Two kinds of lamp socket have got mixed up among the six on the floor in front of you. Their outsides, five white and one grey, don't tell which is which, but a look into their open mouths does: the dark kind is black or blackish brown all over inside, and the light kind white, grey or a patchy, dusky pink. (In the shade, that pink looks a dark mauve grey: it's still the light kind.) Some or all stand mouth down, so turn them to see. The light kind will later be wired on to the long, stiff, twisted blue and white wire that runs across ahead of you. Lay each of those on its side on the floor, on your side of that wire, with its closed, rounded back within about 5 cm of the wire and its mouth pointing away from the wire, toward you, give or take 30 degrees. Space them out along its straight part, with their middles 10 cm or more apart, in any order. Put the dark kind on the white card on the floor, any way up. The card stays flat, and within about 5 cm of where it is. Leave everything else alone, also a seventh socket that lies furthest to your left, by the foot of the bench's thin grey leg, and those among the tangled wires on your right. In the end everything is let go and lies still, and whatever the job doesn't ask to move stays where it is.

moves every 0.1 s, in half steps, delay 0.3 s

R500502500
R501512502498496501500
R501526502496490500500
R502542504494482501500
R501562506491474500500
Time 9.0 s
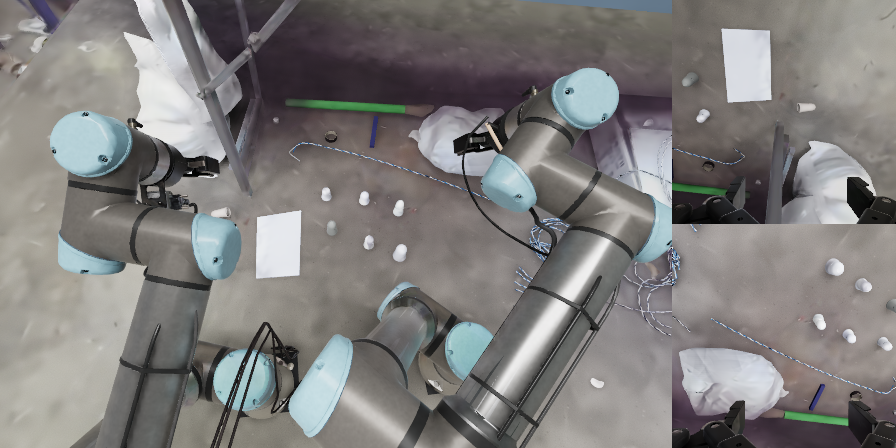C562 R572653377493588547401498489088 L422647359494586550401499489088

R501580506489466501500
R500596504488460504500
R496610502487454505500
R495622498488448507500
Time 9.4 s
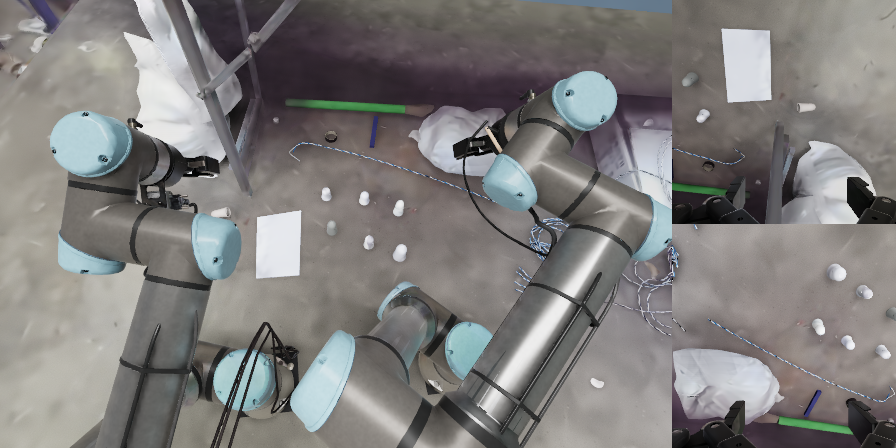C562 R572658378490589544402498481088 L422647359494586550401499489088

R490632494490442510500
R484640491490438512500
R479646486492434515500
R474648480496432518500
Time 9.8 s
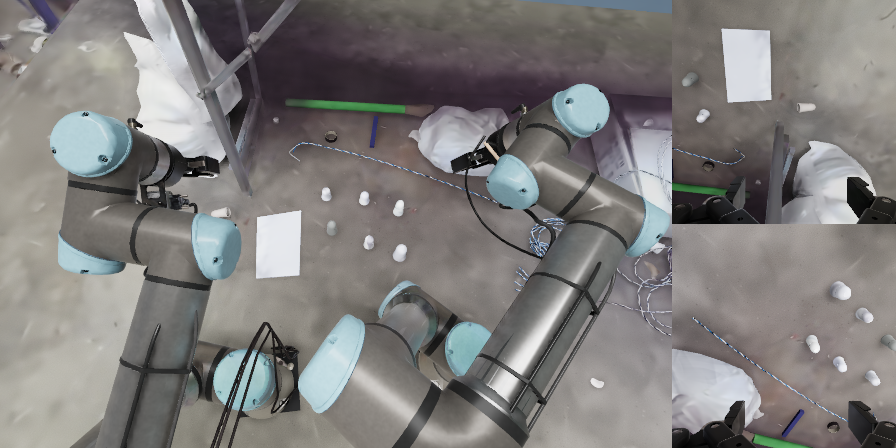C562 R572671378480591536408495462088 L422647359494586550401499489088

R466648475500430521500
R461646469503430523500
R455642463508430528500
R449636459511432530500
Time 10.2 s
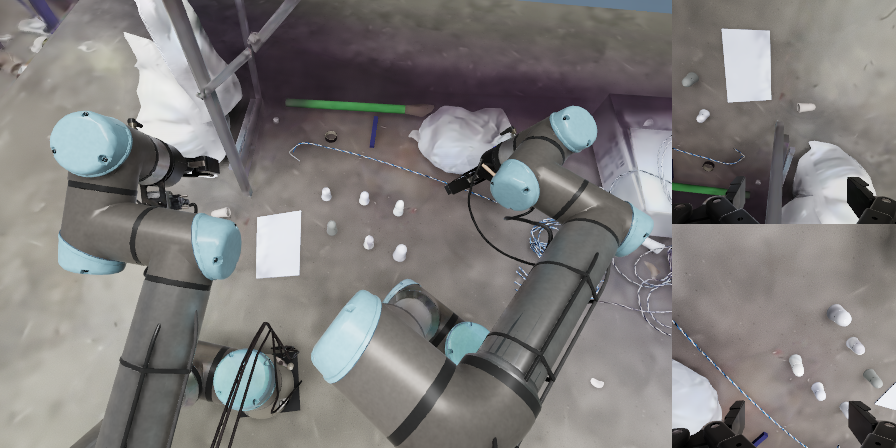C562 R570689376466590526422488439088 L422647359494586550401499489088

R444628455514434531500
R439620453518438534500
R435610451520442534500
R434600449523446535500
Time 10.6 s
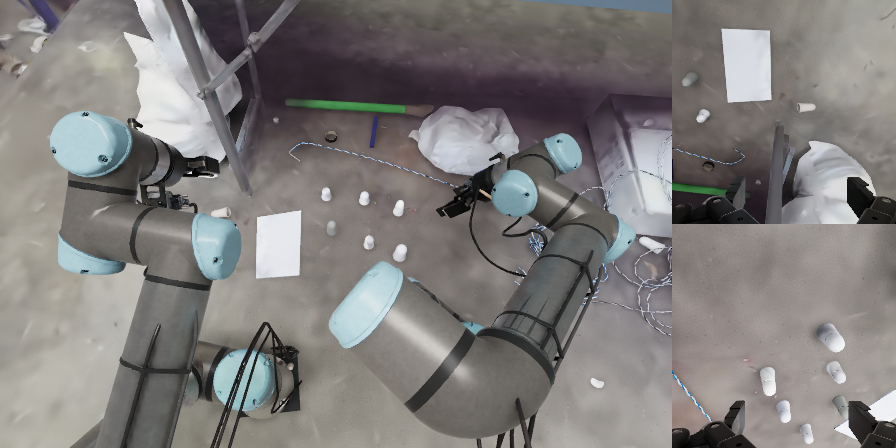C562 R564706372450585516444483419088 L422647359494586550401499489088

R433588450525450534500
R434578451527454533500
R436568452527460533500
R439558458526466532500
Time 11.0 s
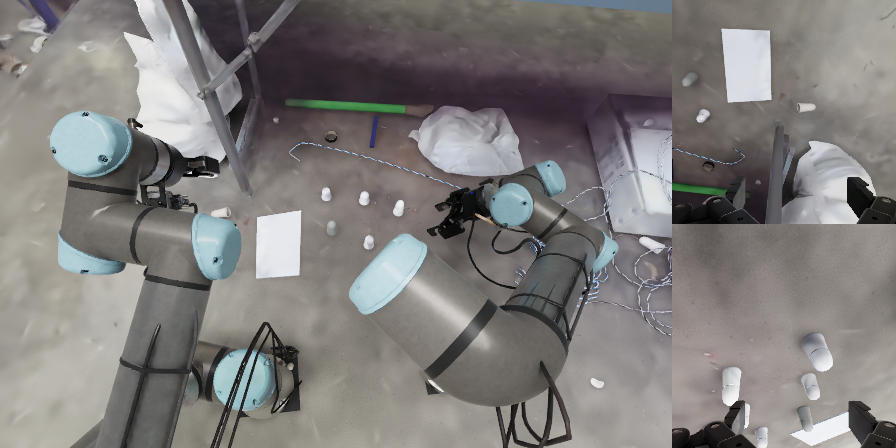C562 R557719366436576509468484407088 L422647359494586550401499489088

R444548459524470528500
R450538465522476525500
R457530471520480521500
R465522478516484517500
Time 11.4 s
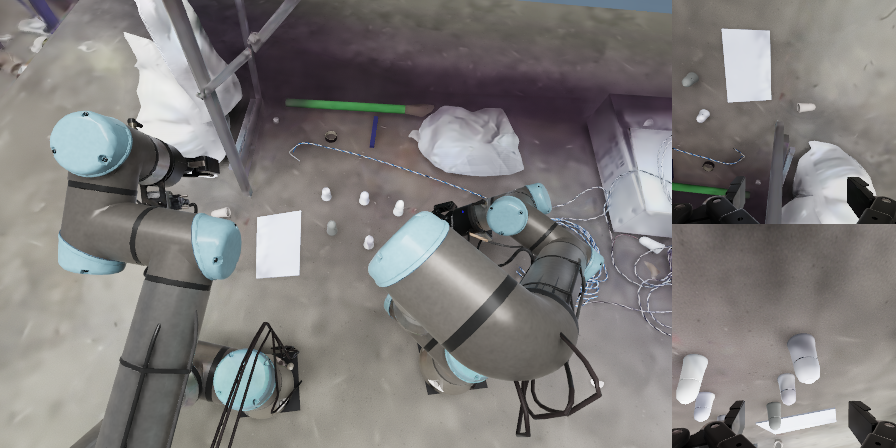C562 R549727361425566505486491401088 L422647359494586550401499489088

R475516484511490512500
R483510489508494507500
R490506494505496504500
R494502497
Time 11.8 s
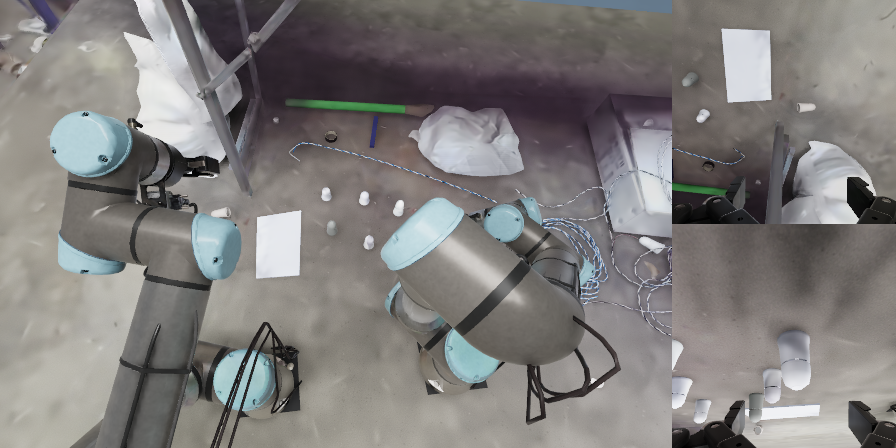C562 R544731358419559503495498400088 L422647359494586550401499489088

hold
hold
hold
hold
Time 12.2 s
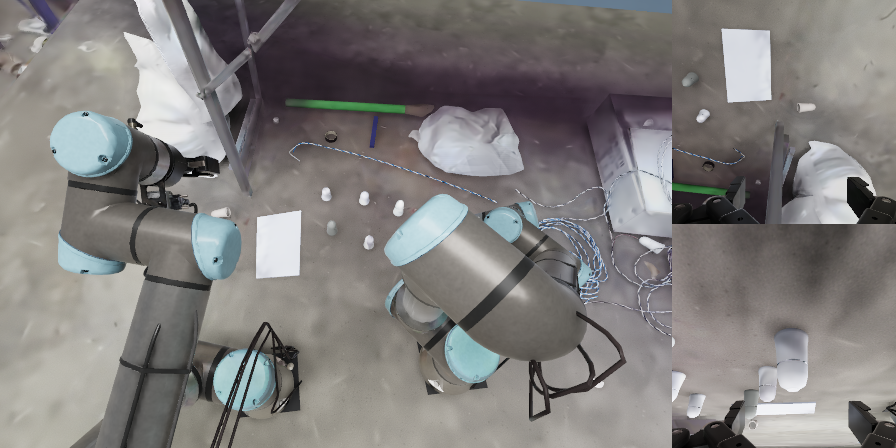C562 R543731357418558503496500400088 L422647359494586550401499489088

R498510501500500500479
R496520500500500500479
R494528501500500500479
R494532501
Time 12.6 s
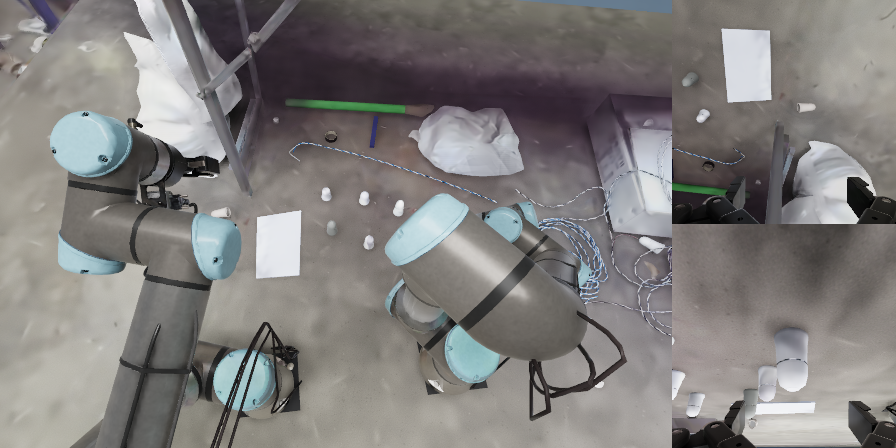C562 R543731357418557503496500400088 L422647359494586550401499489088

R492532502500500500490
R492530502
R495526503
R495524503
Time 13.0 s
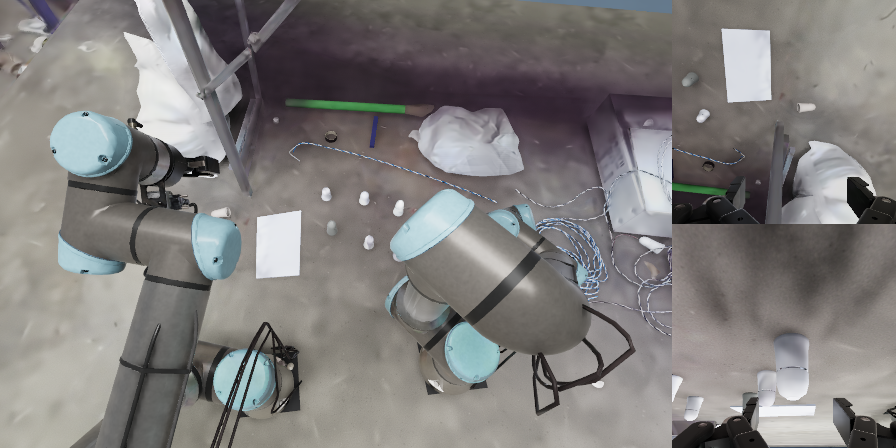C562 R542734357418557503496500400067 L422647359494586550401499489088

R496522502
R496520502
R496518502
R496516502
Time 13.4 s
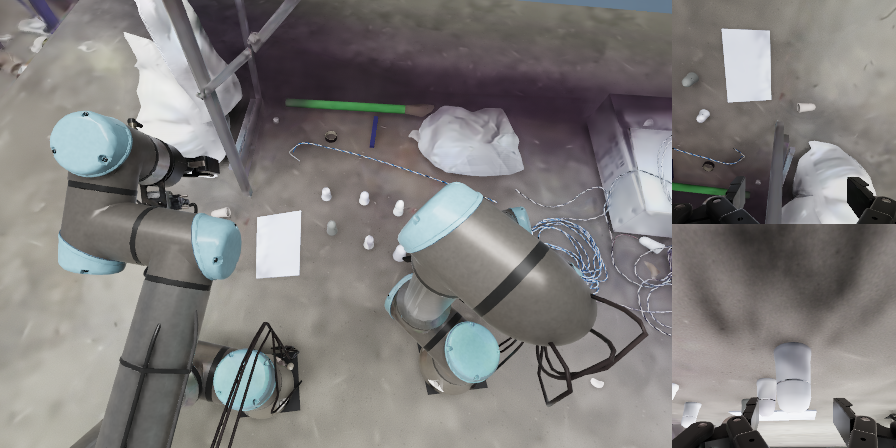C562 R541738357418557503496501400066 L422647359494586550401499489088

R496516502
R498514501
R498512501
R498512501
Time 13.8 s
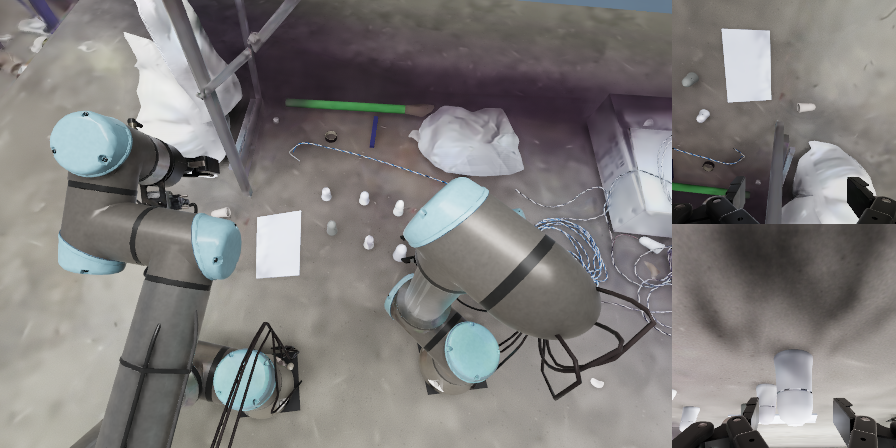C562 R541740357418557503496501400066 L422647359494586550401499489088

R498510501
R498510501
R498510501
R498508501
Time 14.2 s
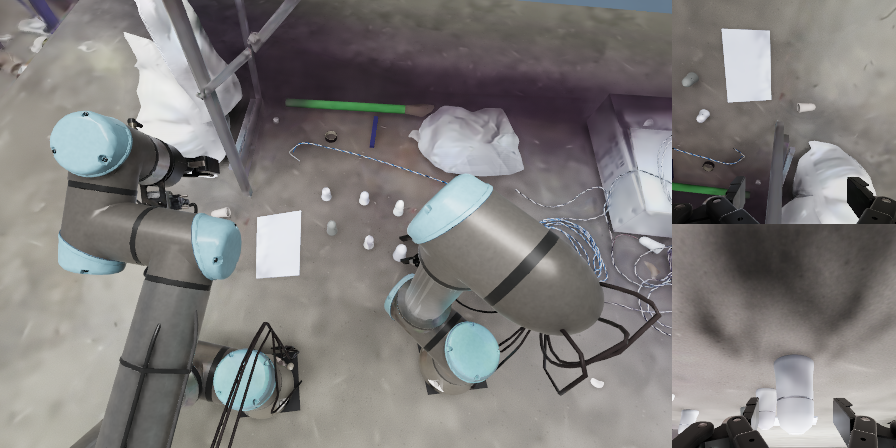C562 R541741357418557503496501400066 L422647359494586550401499489088

R498508501
R498508501
R498508501
R498508501
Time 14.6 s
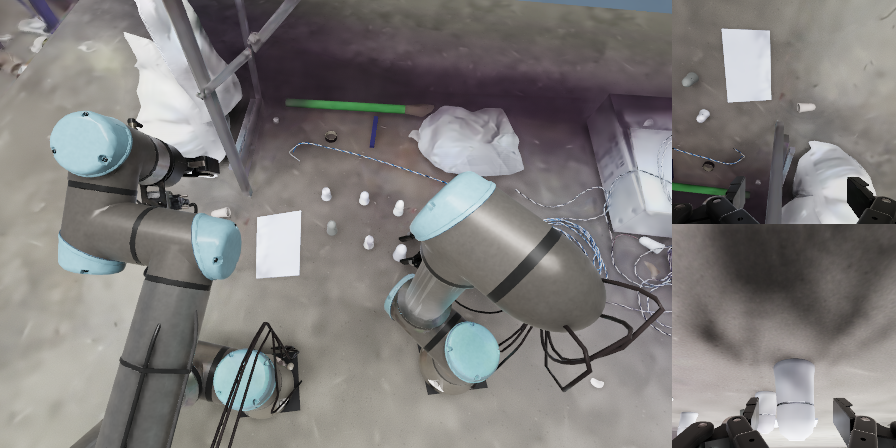C562 R540742357418557503496501400066 L422647359494586550401499489088

R498508501
R498508501
R500508500
R500506500
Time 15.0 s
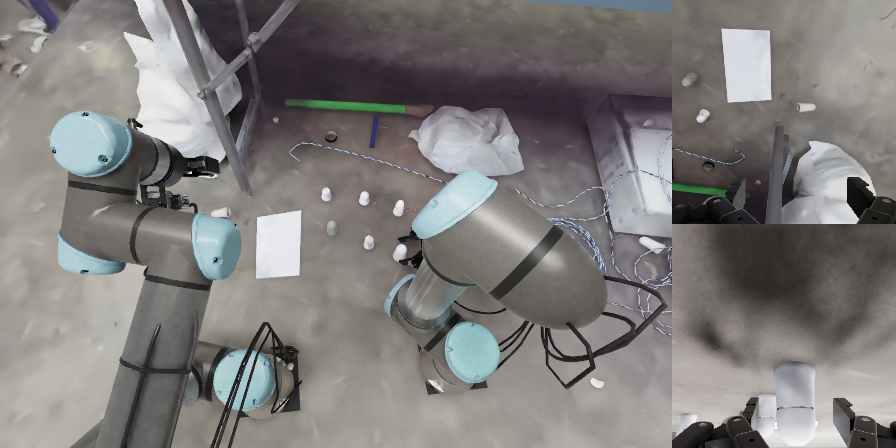C562 R540743357418557503496501400066 L422647359494586550401499489088

hold
hold
hold
hold
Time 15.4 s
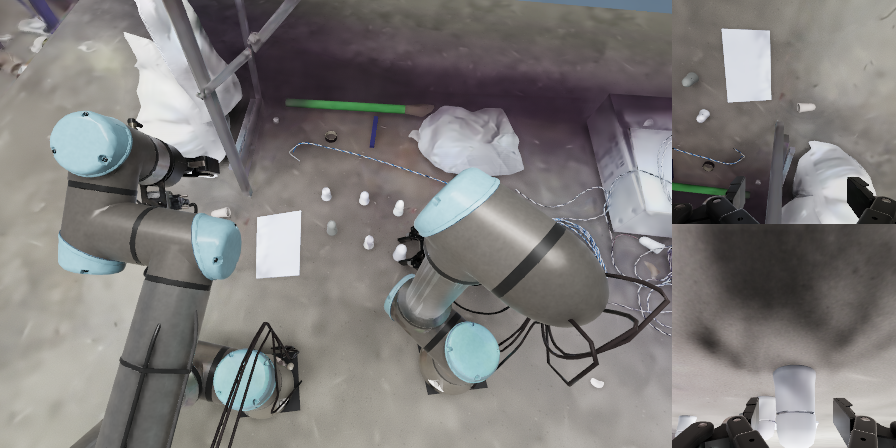C562 R540744357418557503496501400066 L422647359494586550401499489088

hold
R501500502500502500460
R500500500500500500460
R500498500500500500460
hold
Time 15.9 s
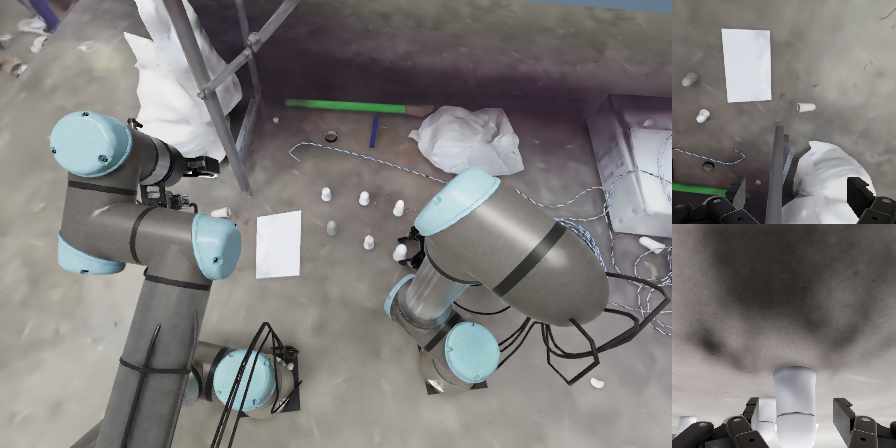C562 R540744357418557503496501400066 L422647359494586550401499489088

R500498500500500500460
R500498500500500500462
R501496502498502496466
R501496502498502492466
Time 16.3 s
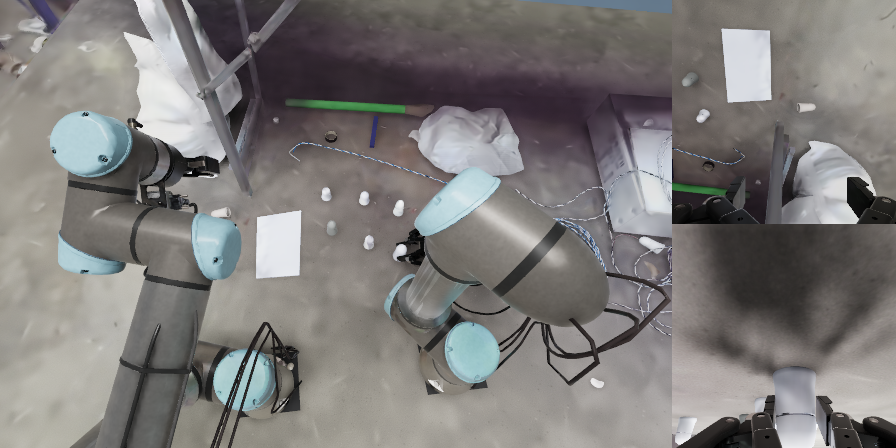C562 R540744357418557503496500400035 L422647359494586550401499489088

R503490501493506479466
R503484501488510465490
R502480499485512454490
R502476499483514446490
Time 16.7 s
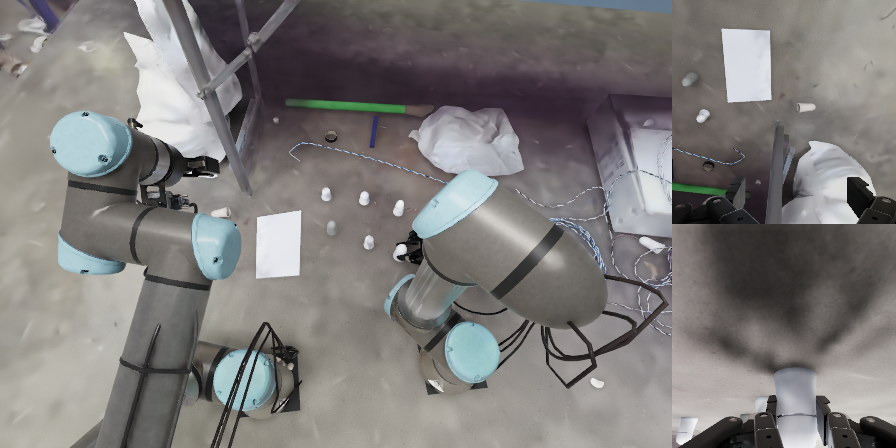C562 R540743357419559504495500400035 L422647359494586550401499489088

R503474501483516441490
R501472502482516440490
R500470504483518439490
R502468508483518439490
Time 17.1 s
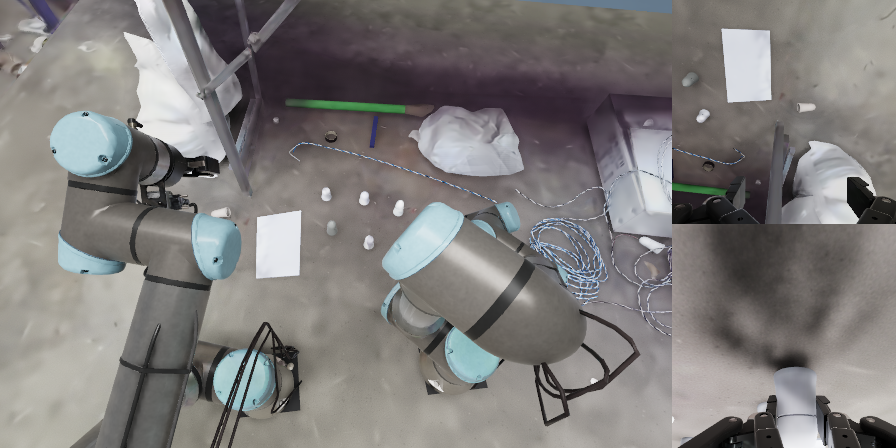C562 R540741357432574503490494401035 L422647359494586550401499489088

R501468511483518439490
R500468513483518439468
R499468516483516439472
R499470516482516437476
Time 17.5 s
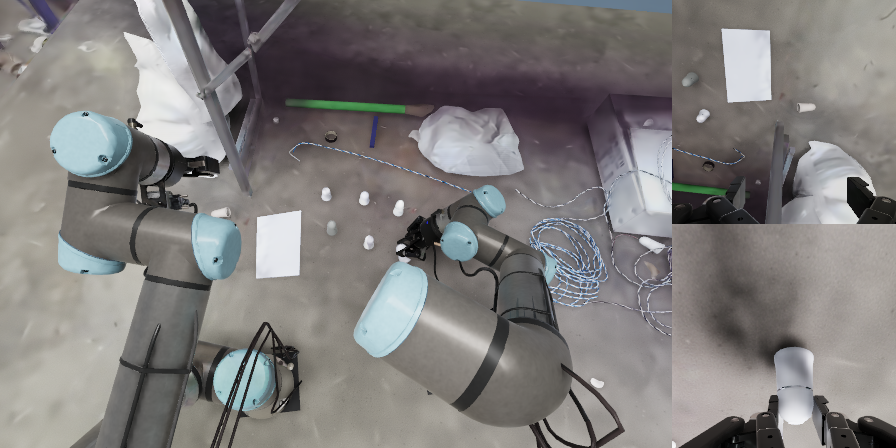C562 R540738357453588500481490402028 L422647359494586550401499489088

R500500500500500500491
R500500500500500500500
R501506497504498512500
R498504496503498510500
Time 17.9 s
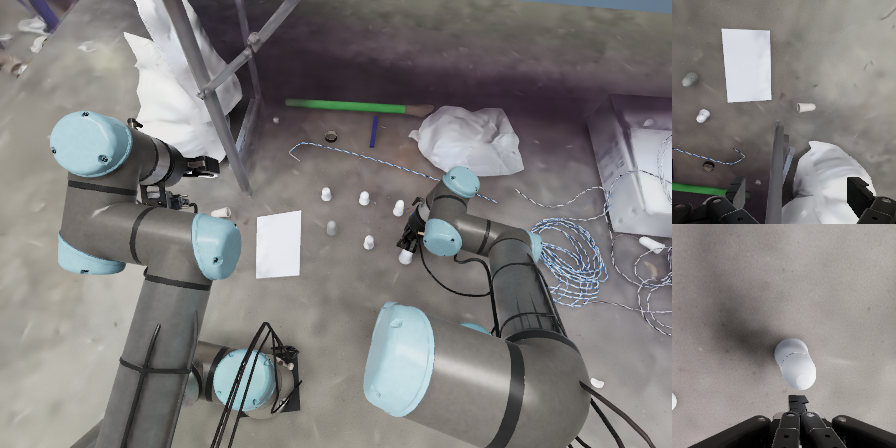C562 R540734359476597495473488405001 L422647359494586550401499489088

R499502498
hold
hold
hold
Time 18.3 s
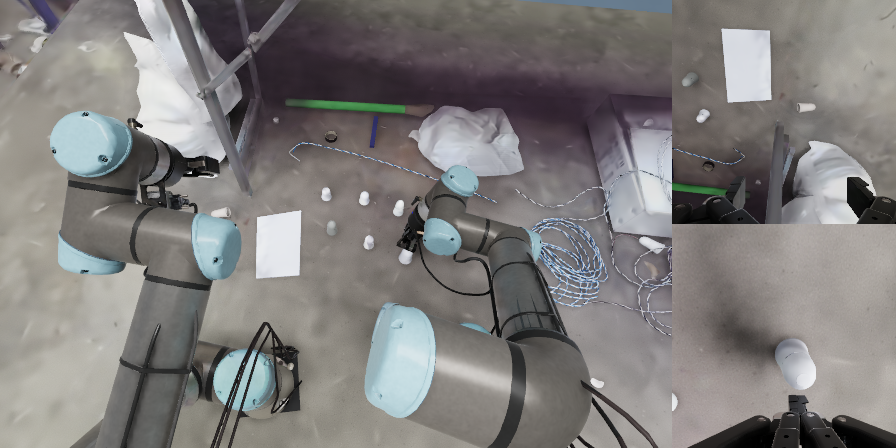C562 R540735358471596496474488404001 L422647359494586550401499489088

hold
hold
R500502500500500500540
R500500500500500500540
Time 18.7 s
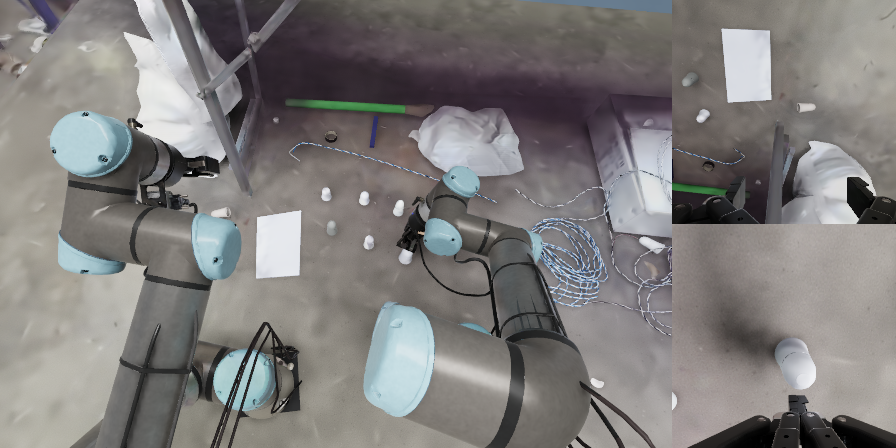C562 R540735358471596496474488404001 L422647359494586550401499489088

R500500500500500500540
R501500502500500500540
R501500502500500500540
R501500502500500500537
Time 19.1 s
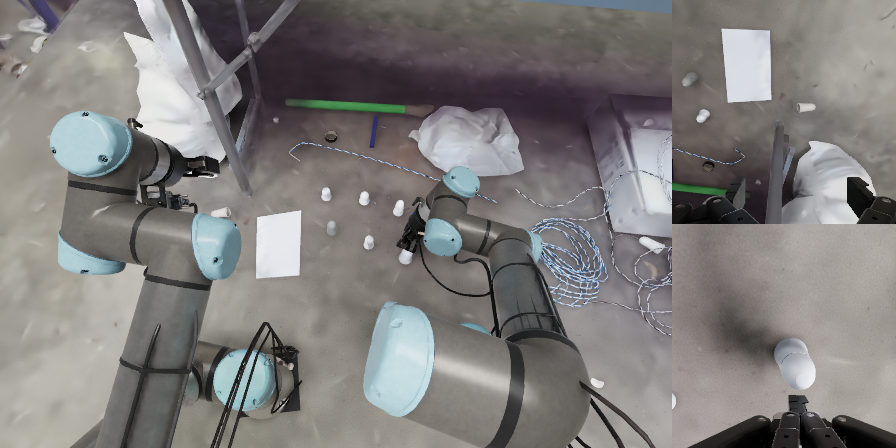C562 R540735358471595496474488404013 L422647359494586550401499489088

R504502498504498507526
R505504497506496515526
R507508492511490530517
R510512488515486542500
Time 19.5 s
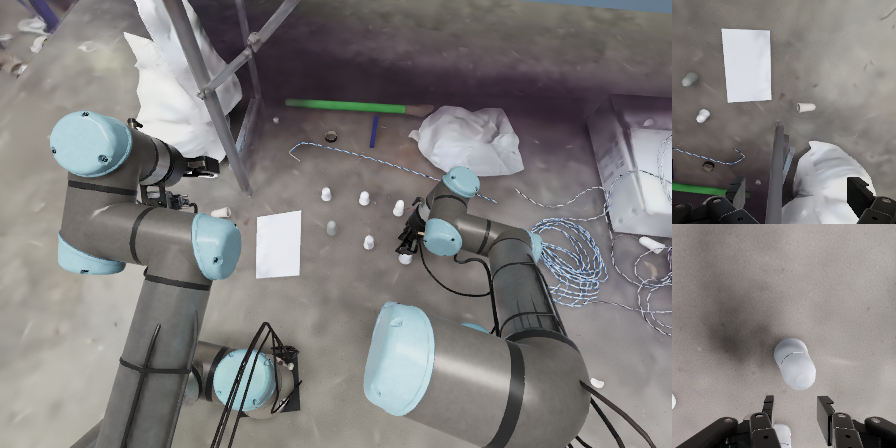C562 R540735358470595496474488404049 L422647359494586550401499489088

R510516488517484550500
R510518488519484553500
R508516489517486545500
R506516490516488543500
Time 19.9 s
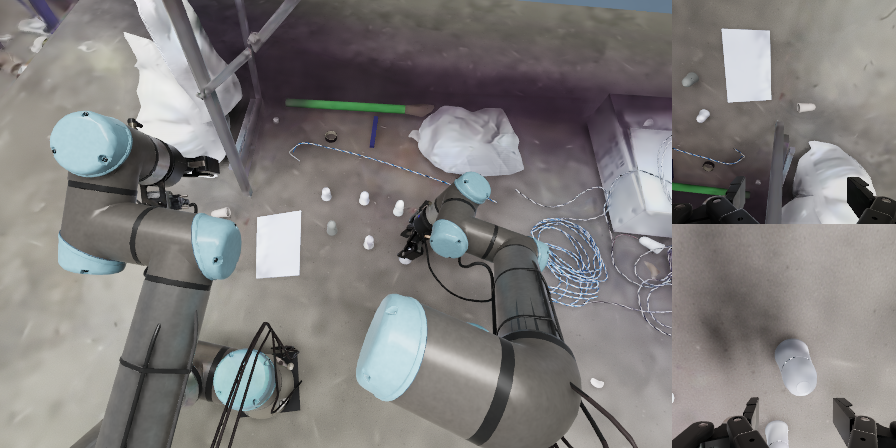C562 R541736357458591499480489403066 L422647359494586550401499489088

R505514493516488539500
R503514494514490540500
R502512495511492530500
R502512495511492528500
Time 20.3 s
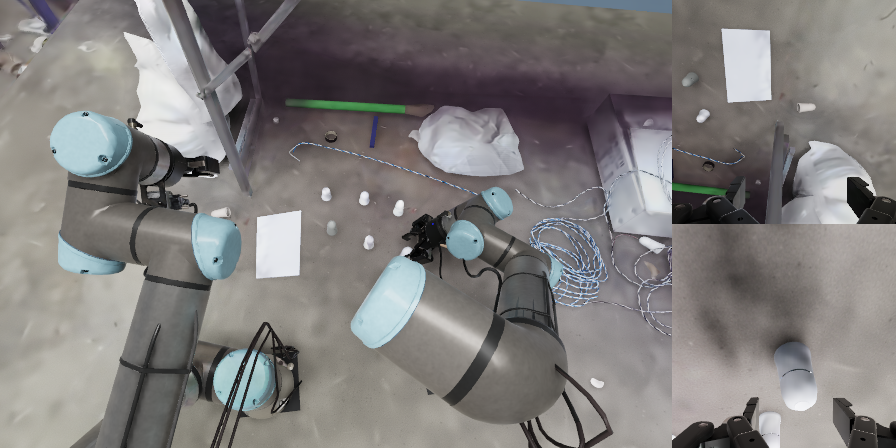C562 R543738356442581502488493401066 L422647359494586550401499489088

R500512496509492525500
R500512496509492525500
R500512496508494523500
R501510497507494521500
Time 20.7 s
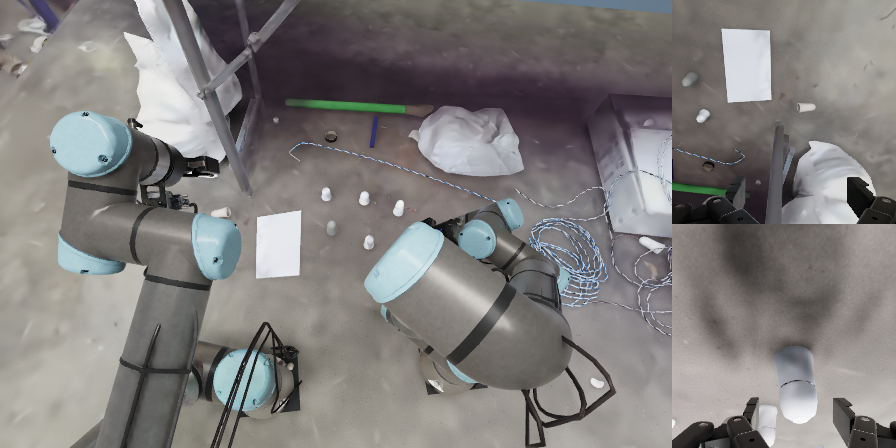C562 R543740356431573503492497400066 L422647359494586550401499489088

R502510499506496515500
R502508499504496512500
R500508500504498507500
R500508500
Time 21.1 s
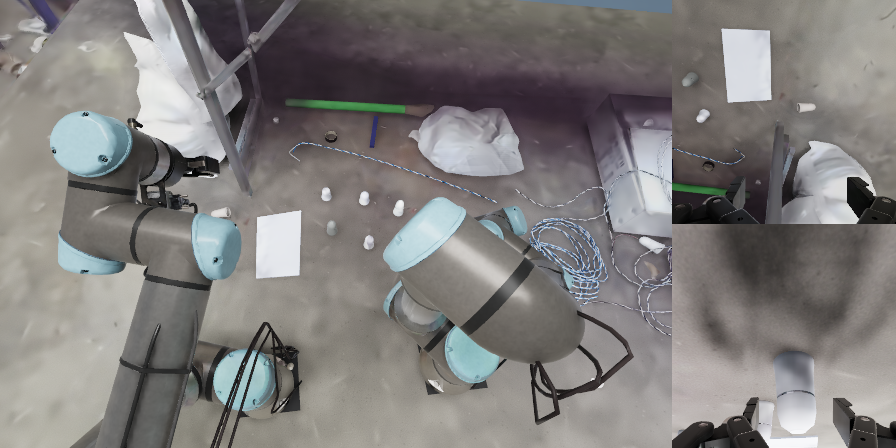C562 R543742355425566503495499400066 L422647359494586550401499489088

R500508500
R500508500
R499508498501500502500
R500508500
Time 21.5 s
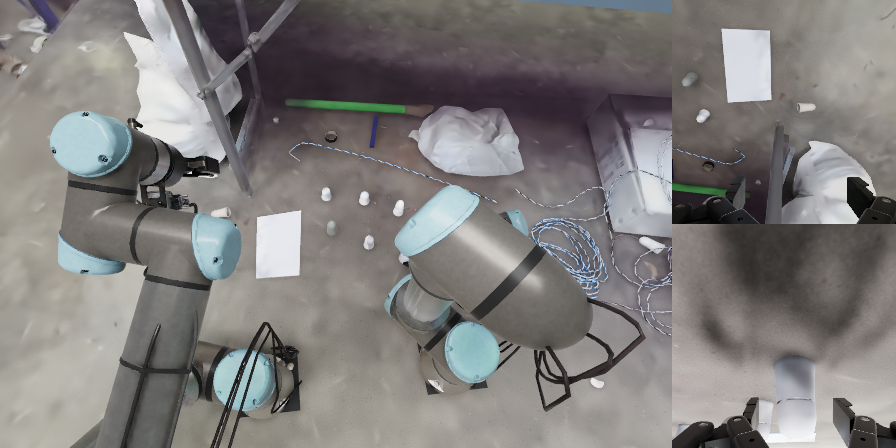C562 R543742355423564503496501400066 L422647359494586550401499489088

R499508498
R500508500
R499508498
R499508498
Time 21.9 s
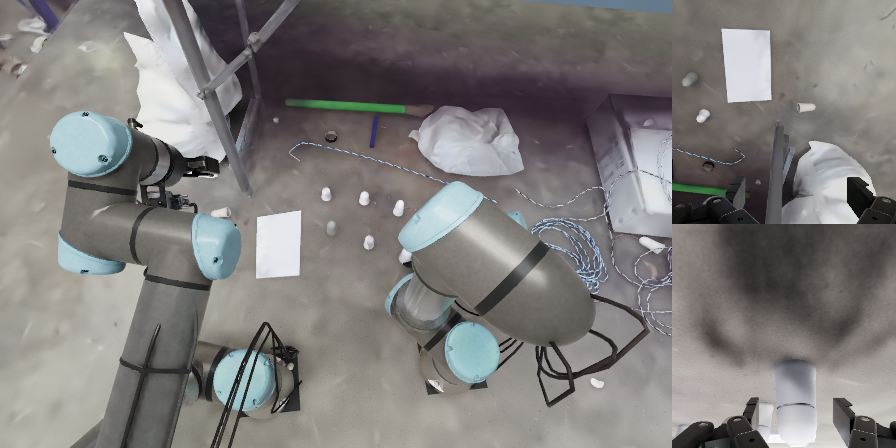C562 R543743355423563504496501400066 L422647359494586550401499489088

R499506498
R499504498
hold
hold
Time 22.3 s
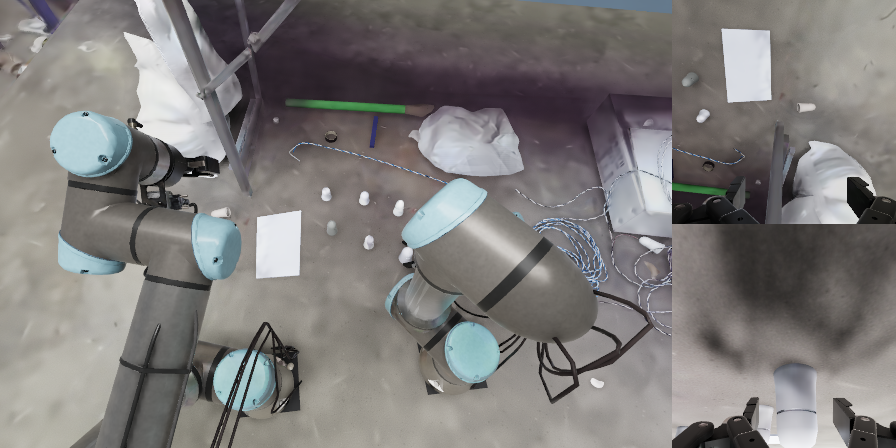C562 R543744355423563504496501400066 L422647359494586550401499489088

hold
hold
R500500500498500501460
R500500500500500500460
R500500500500500500460
